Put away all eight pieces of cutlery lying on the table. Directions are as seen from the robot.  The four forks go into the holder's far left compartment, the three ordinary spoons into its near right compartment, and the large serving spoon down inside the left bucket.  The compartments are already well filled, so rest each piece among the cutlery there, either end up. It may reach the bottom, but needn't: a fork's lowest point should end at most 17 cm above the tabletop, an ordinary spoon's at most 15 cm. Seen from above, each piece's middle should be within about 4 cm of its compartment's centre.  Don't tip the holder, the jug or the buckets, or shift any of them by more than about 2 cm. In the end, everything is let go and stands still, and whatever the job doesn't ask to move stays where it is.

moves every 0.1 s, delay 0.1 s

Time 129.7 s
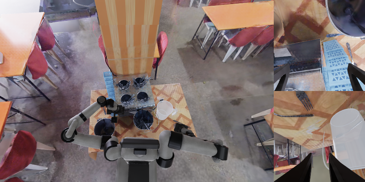C560 R596812347497577564402484515026e609698278 L464785361499600501400499501089e404724302

R503509492499496498500
R504509492499496498500
R504510490499496498500
R504510491499496498500
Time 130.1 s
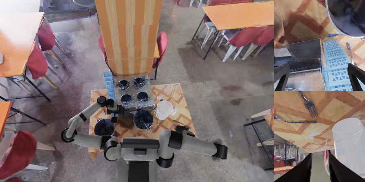C560 R598816343496578562401488509026e610699279 L464785361499600501400499501089e404724302

R504510491499496499500
R504510492499496499500
R504510491499496498500
R503510491499496498500
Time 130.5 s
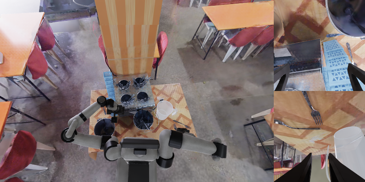C560 R600820339495580560400491504026e610700281 L464785361499600501400499501089e404724302

R502510492499496499500
R503510492499496499500
R502511492499496498500
R502511491499496498500
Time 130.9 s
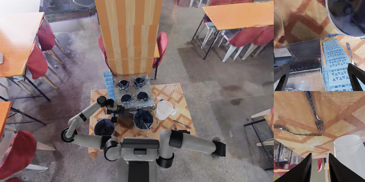C560 R602823336494581558400494499026e611702282 L464785361499600501400499501089e404724302

R503511491499496499500
R504511491499496498500
R503511491499496498500
R501511492499496499500
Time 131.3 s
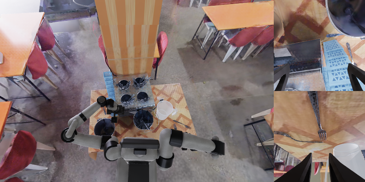C560 R604828332493583556400497493026e611705284 L464785361499600501400499501089e404724302

R502510494500497499500
R501510495500497499500
R500509496
R500508496499498500500
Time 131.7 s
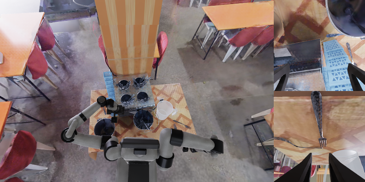C560 R605832329493583555401499489026e611708286 L464785361499600501400499501089e404724302

R501507497499498499500
R500506498
R500506498500498500500
R500506499
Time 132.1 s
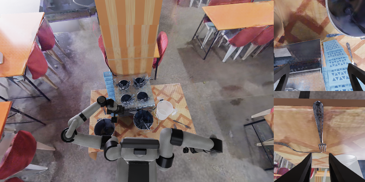C560 R606835327492584553401499487026e612710287 L464785361499600501400499501089e404724302

R500505499501498500500
R499504500
R499504500500499500500
R499503500
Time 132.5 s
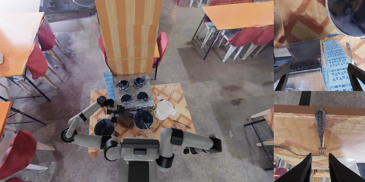C560 R607837325492584553401500485026e612712288 L464785361499600501400499501089e404724302

R499503501500499500500
R500504500
R500504500500498500500
R499504500
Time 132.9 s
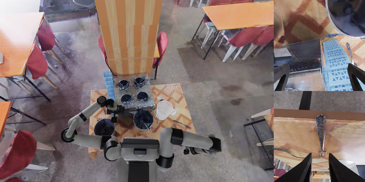C560 R607838324492585552401500484026e612713289 L464785361499600501400499501089e404724302

R500503501501498500500
R499503501
R499503502
R499502502
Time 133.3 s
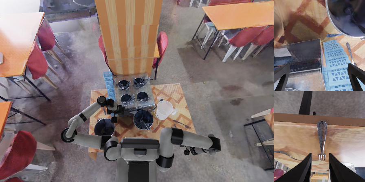C560 R607840323491585551402500482026e612714289 L464785361499600501400499501089e404724302

R499500503
R499499503
R499499504
R499499504
R499499504
R499499504
R499499504
R499499503
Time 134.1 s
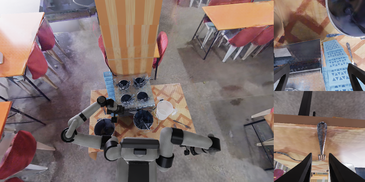C560 R607840323491585551402500482026e612715289 L464785361499600501400499501089e404724302

R499499502
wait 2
R500506499500499499500
R500512497
R499511496
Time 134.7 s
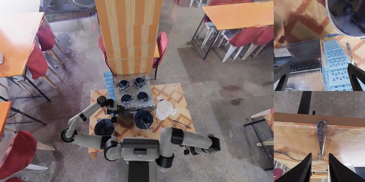C560 R607841324490585552402500481026e612716290 L464785361499600501400499501089e404724302

R500512495499499500500
R502513496
R501512496
R498509496
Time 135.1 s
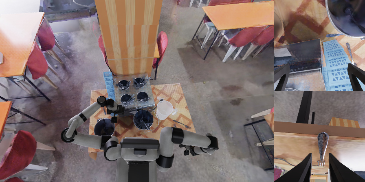C560 R607845323490585552402501479026e612720292 L464785361499600501400499501089e404724302

R500508499
R502507500
R501506498
R501505498
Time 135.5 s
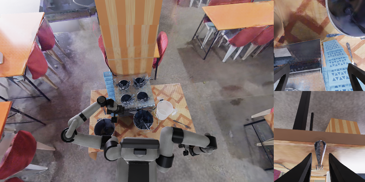C560 R606848323489585552402500479026e612723293 L464785361499600501400499501089e404724302

R502504499
R502502500500500499474
R502501499500500499474
R501501499500500500487
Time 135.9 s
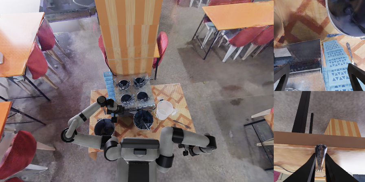C560 R606849323489585552402500478014e611724293 L464785361499600501400499501089e404724302

R501501499500500500487
R501501498500501499487
R501495499
R501489498
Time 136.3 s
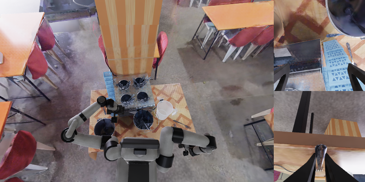C560 R607849323489585552402500479013e612723293 L464785361499600501400499501089e404724302

R500491499
R507490498
R504488497
R504484498
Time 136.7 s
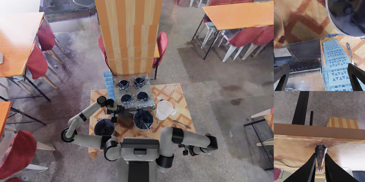C560 R606845323489584553402500479013e612720292 L464785361499600501400499501089e404724302

R503484499
R503486499
R503492498
R503497498
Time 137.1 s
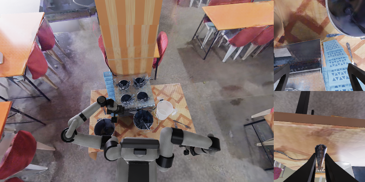C560 R606840323489584553402501479013e612715290 L464785361499600501400499501089e404724302

R502500497
R501500497
R501500497
R501500497
R501500497
R501500497
R501499498
hold
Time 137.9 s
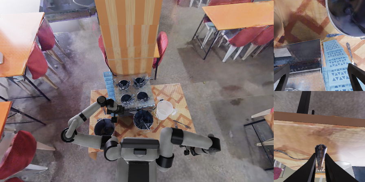C560 R606839323490584553402501479013e612714289 L464785361499600501400499501089e404724302

hold
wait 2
R500497504500502501490
R499493509501504501490
R499490513503505501490
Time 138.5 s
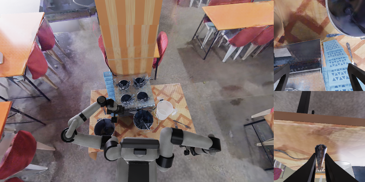C560 R606839323490585552402500480013e612714289 L464785361499600501400499501089e404724302

R501490514503506501490
R502490514503506501490
R502489516503506500490
R501490516503506500490
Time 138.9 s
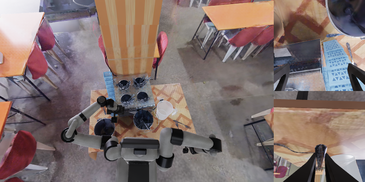C560 R605835327491583555401499486013e612711288 L464785361499600501400499501089e404724302

R502492512502505500490
R502492511502505501490
R502491512502506501490
R501490515502506501490
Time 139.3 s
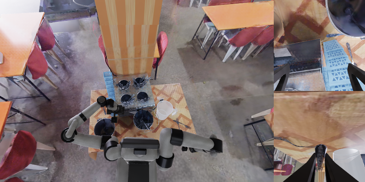C560 R605832331493581558400497492013e612709287 L464785361499600501400499501089e404724302

R501489515503506501490
R502489515503506500490
R501490513502506500490
R501489515503506501490
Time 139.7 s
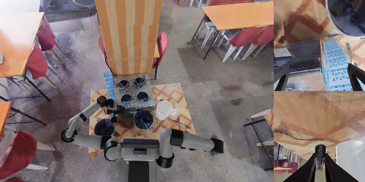C560 R604828336496580560400496499013e611707286 L464785361499600501400499501089e404724302

R501490514503506501490
R502490512502506501490
R500490513502505501490
R501489514503505501490
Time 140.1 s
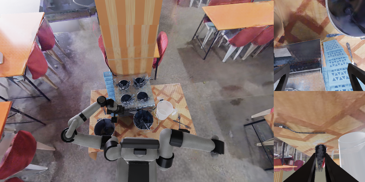C560 R603824340498578563400494505013e611705285 L464785361499600501400499501089e404724302

R501489514502506501490
R500489513502506501490
R500488515503505501490
R500489514502505501490
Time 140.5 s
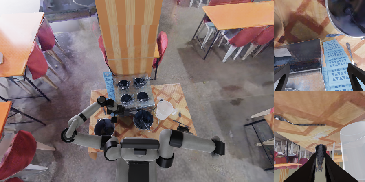C560 R602820345501576565401492511013e611703284 L464785361499600501400499501089e404724302

R501489514502506501490
R502493509502504501490
R501493508502504501490
R500492510501505501490
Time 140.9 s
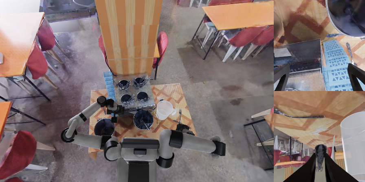C560 R602817349502575566402490515013e611702283 L464785361499600501400499501089e404724302

R498489514502505501490
R498488515503505501490
R499489512502505502490
R499489512502505502490
